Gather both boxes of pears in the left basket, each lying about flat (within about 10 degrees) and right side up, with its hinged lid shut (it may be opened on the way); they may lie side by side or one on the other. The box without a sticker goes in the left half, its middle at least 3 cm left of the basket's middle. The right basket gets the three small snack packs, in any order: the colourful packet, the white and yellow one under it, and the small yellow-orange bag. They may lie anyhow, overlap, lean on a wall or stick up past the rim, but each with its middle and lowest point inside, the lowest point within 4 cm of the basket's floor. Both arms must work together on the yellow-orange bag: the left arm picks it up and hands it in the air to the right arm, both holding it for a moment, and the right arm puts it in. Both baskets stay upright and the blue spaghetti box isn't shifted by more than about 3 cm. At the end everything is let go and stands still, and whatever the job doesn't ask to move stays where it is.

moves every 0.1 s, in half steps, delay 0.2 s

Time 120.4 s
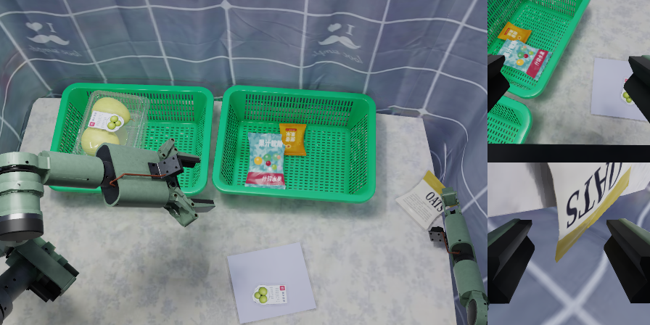C565 R615794366518554582467424557048e599762219 L485725347568570521530500405074e403737325

R501502514
R500500510502500500488
R500498506502500500488
R500496504500500500476
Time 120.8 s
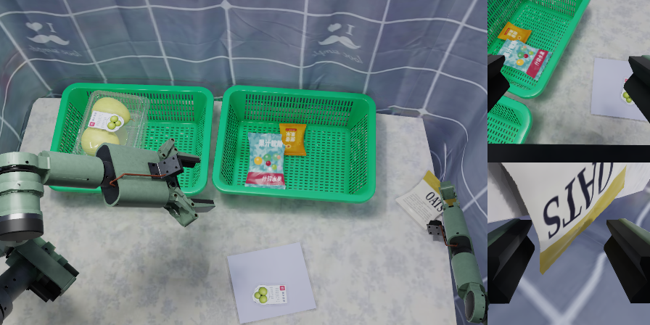C565 R615794369518554583467424556048e599763222 L485725347568570521530500405074e403737325

R500496504500500500486
R498494506500500500478
R498494506500500500486
R498490506500500500483
